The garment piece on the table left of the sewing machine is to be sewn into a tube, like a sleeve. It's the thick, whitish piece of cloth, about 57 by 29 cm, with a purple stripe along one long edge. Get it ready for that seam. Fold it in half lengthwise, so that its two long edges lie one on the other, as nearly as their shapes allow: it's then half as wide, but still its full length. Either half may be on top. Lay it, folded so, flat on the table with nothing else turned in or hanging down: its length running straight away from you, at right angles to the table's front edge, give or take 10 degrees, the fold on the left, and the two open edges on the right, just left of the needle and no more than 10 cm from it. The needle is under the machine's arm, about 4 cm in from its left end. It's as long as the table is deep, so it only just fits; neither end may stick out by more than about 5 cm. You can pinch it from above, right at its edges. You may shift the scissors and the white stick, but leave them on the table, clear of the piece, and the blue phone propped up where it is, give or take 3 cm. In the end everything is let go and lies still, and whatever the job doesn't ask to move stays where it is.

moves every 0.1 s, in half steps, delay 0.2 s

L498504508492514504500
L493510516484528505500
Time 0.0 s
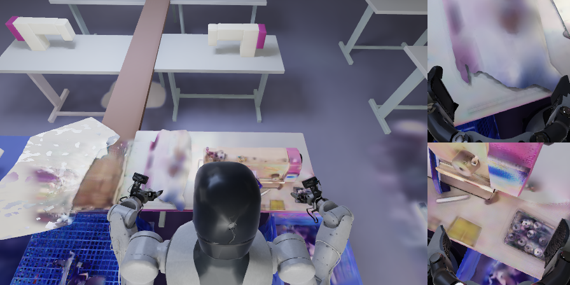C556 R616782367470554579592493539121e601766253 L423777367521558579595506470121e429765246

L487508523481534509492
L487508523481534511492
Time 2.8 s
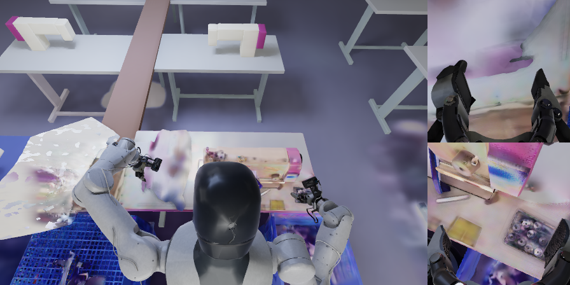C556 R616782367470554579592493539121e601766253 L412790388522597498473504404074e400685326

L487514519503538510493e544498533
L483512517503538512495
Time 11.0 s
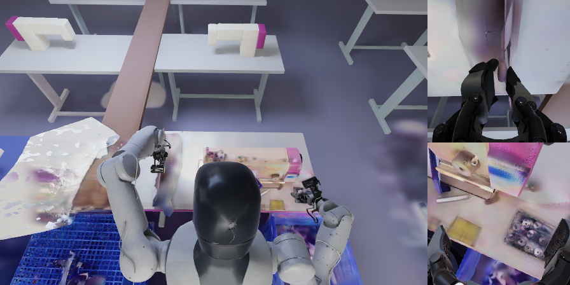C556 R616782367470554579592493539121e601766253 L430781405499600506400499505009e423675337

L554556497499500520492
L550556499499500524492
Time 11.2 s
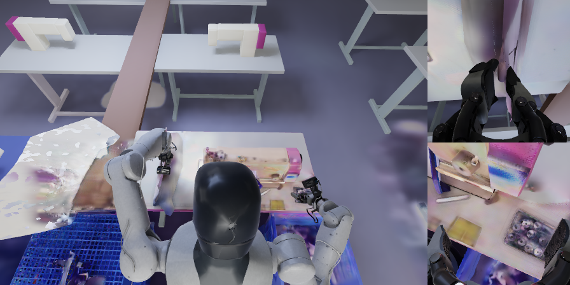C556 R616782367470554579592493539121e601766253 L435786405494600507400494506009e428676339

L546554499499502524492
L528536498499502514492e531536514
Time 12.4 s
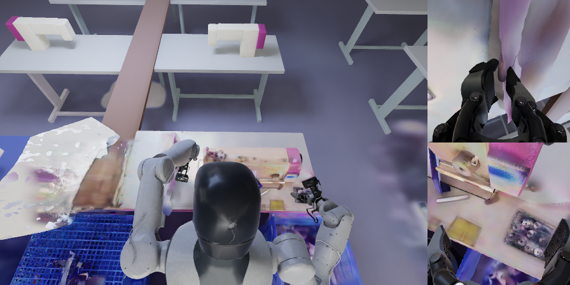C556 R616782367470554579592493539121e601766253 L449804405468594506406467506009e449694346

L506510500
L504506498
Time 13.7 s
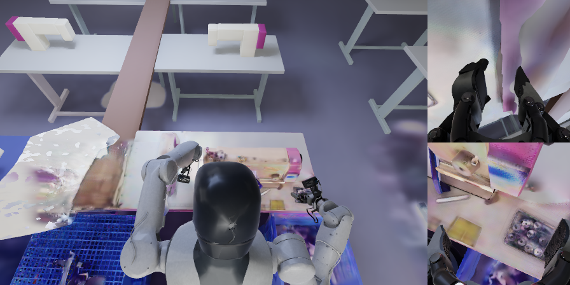C556 R616782367470554579592493539121e601766253 L450806404465594506407465506031e451696346

hold
L484494503500484498507
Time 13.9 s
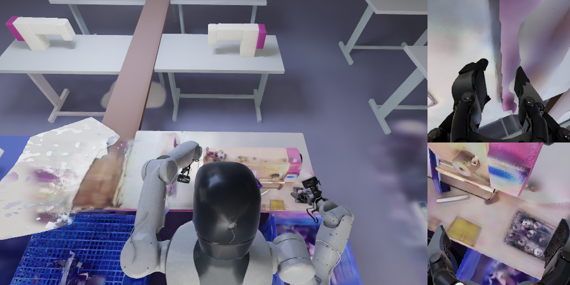C556 R616782367470554579592493539121e601766253 L450806404465594506407465506031e451696346

L470490504500470494507
L458490506501464490512
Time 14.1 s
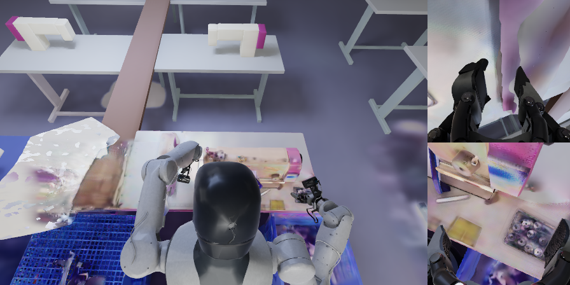C556 R616782367470554579592493539121e601766253 L450806404465594505406465505032e451696346

L458494502501462490508
L460496502501462490512
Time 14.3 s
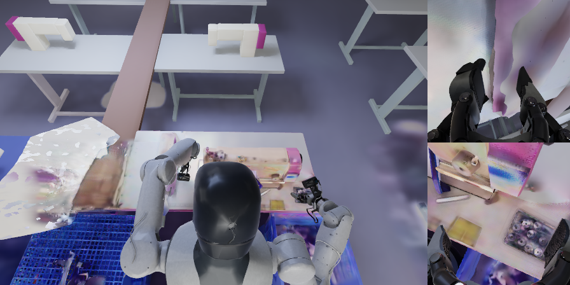C556 R616782367470554579592493539121e601766253 L447805405467594502406468494038e449697346

L462498500501464490508
L460498502501464490512
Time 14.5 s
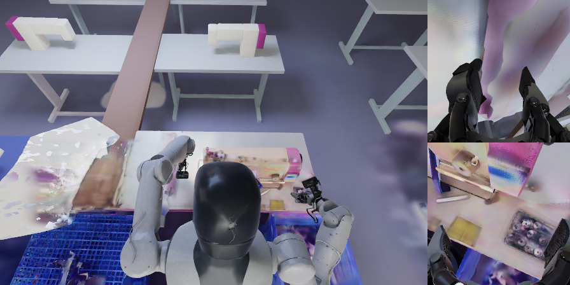C556 R616782367470554579592493539121e601766253 L443804405471596498406471481045e446698346

L460498502503464490509
L458500502502464492513
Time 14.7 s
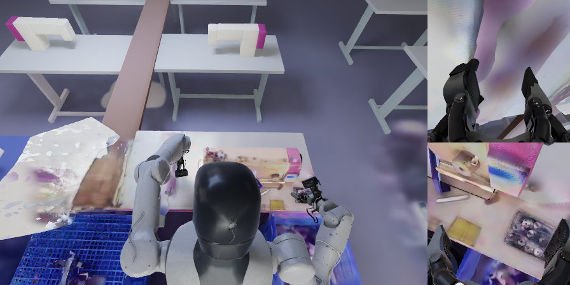C556 R616782367470554579592493539121e601766253 L441803406473596496408473472051e444699346

L458500502502464492509
L460502502505462490513
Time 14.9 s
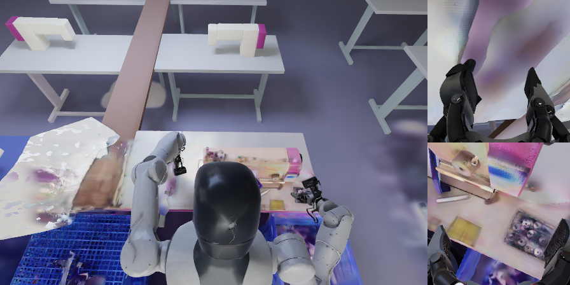C556 R616782367470554579592493539121e601766253 L436803406478597493412477457059e440701346

L460504502505462490509
L460504502504464492514
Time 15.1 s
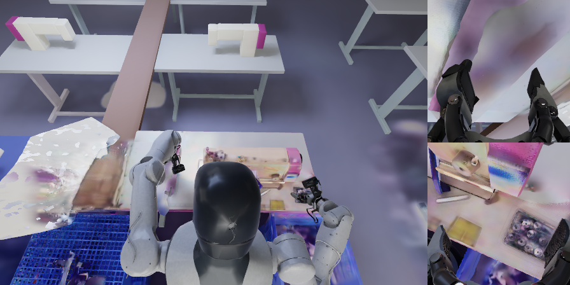C556 R616782367470554579592493539121e601766253 L433803407482598492418481446067e437702346

L460506502506464492509
L460506502506464492514
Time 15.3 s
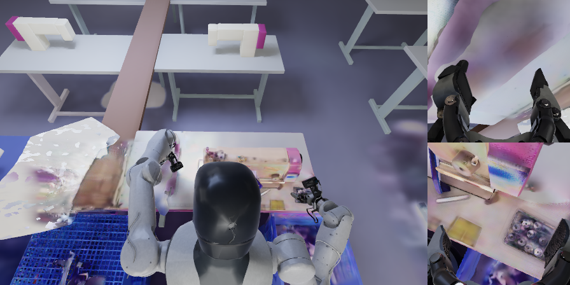C556 R616782367470554579592493539121e601766253 L429803407487599491426484435075e434703345

L460508502506464492509e478512495
L460510504506464494513
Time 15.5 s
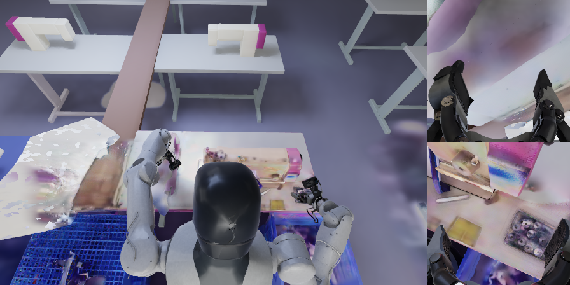C556 R616782367470554579592493539121e601766253 L427803408489599492432487428081e432704345

L452510501506464496508
L454512501508464496512
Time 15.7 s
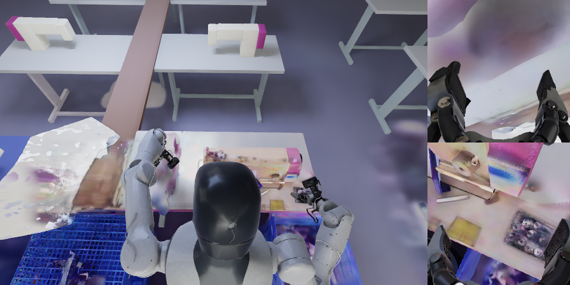C556 R616782367470554579592493539121e601766253 L423804408495600494444492418090e429706344

L458512502508464494508
L462516500508464494511
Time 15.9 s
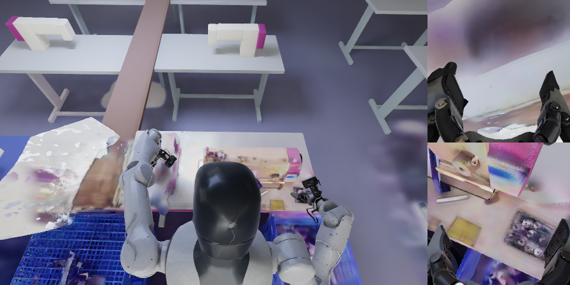C556 R616782367470554579592493539121e601766253 L418804409496600496455494411097e427707343

L458518500508464496507
L456522498506466498508
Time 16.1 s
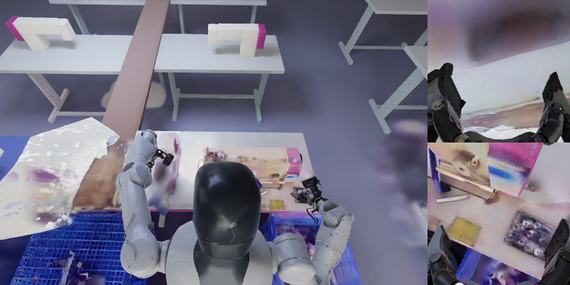C556 R616782367470554579592493539121e601766253 L415805410498600498464497407102e424708343

L458522498504470500505
L466518498504478500500
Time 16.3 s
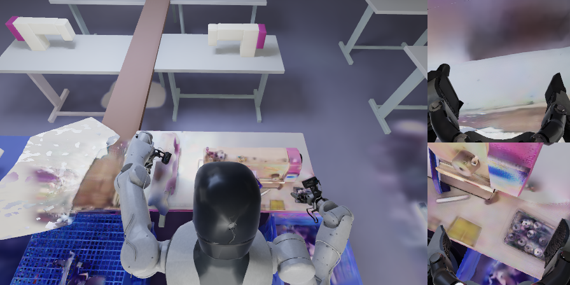C556 R616782367470554579592493539121e601766253 L412807411501600502479502402109e422709342

L474516499504486502500
L482516499504486500500
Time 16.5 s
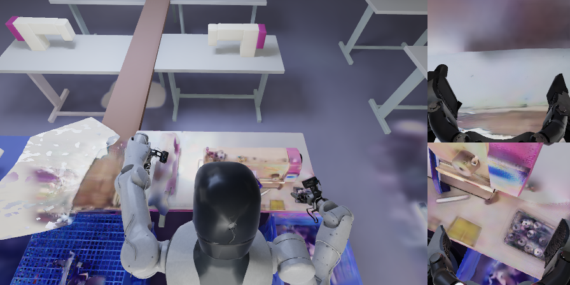C556 R616782367470554579592493539121e601766253 L408809411501600504490504401112e422711341

L484514499502488500500
L488512499502490500500
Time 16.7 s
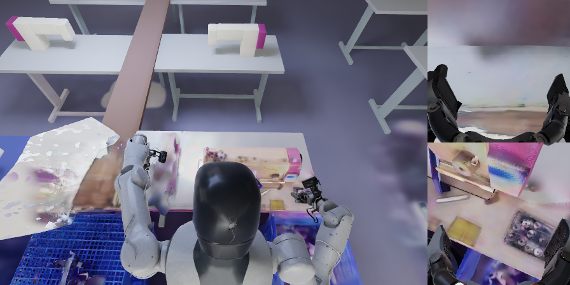C556 R616782367470554579592493539121e601766253 L406810411500600505494505400113e422712341

L486510497502492500500
L490512497502492500500
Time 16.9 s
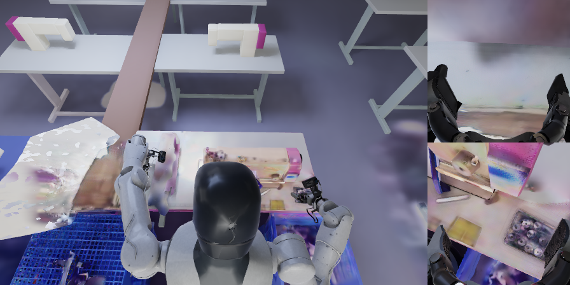C556 R616782367470554579592493539121e601766253 L405811411500600507499507400113e421713341

L488512499502492500500
L492510500500494500500
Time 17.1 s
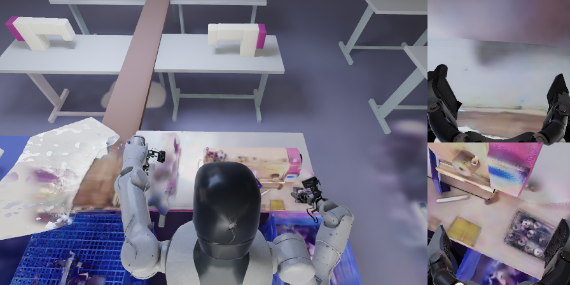C556 R616782367470554579592493539121e601766253 L404812411500600507501507400113e421714341

L494504498
L498502498
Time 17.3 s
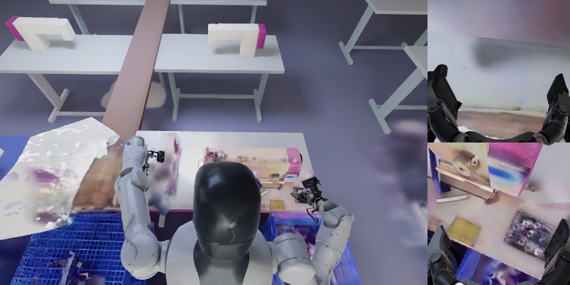C556 R616782367470554579592493539121e601766253 L403813412500600508504508400113e421715340

hold
hold
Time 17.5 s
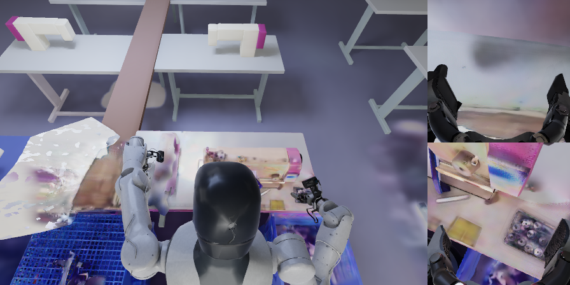C556 R616782367470554579592493539121e601766253 L402813411500600508505508400113e421716340

hold
hold
